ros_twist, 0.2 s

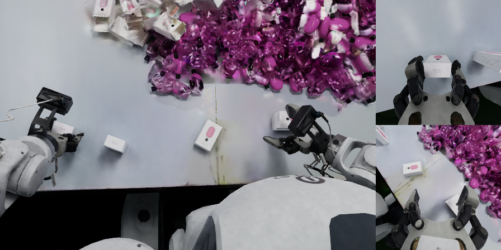R 267 -135 108, 51 63 -59, 77 -64 -1, 100. L 255 411 46, 40 -14 -91, -34 -94 0, 65. Camera 147 212 852, 15 -15 -98, -3 -99 14

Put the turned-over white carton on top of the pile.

right_twist: {linear: {x: -0.011, y: 0.067, z: 0.000}, angular: {x: -0.23, y: 0.15, z: 0.66}}
right_gripper: {position: 0.101}
left_twist: {linear: {x: 0.005, y: -0.001, z: 0.004}, angular: {x: 0.15, y: 0.47, z: 0.02}}
left_gripper: {position: 0.066}
